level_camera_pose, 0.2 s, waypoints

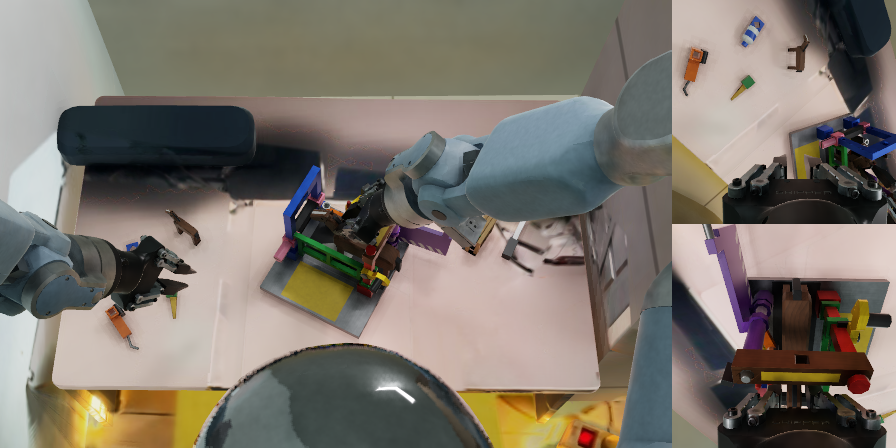R 9 1112 535, -44 87 23, -46 0 -89, 26. L -196 1041 423, 41 86 30, 52 -48 71, 21. Camera 1215, 0 90 43, 100 0 0
R502778384456587523454500411026 L451760356541586530552452571021

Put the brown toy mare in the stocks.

R501778384456587523453500412021 L451760356541586530552451571022
